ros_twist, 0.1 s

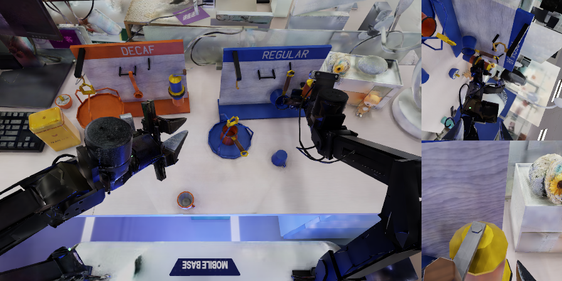R 494 -311 138, 93 -13 -35, -14 -99 0, 59. L 272 45 278, 72 -60 -36, 50 8 86, 28. Camera 0 -5 716, 48 -2 -88, 1 -100 2

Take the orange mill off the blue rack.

right_twist: {linear: {x: 0.024, y: -0.003, z: -0.006}, angular: {x: 0.00, y: 0.00, z: 0.00}}
right_gripper: {position: 0.060}
left_twist: {linear: {x: 0.000, y: 0.000, z: 0.000}, angular: {x: 0.00, y: 0.00, z: 0.00}}
left_gripper: {position: 0.029}
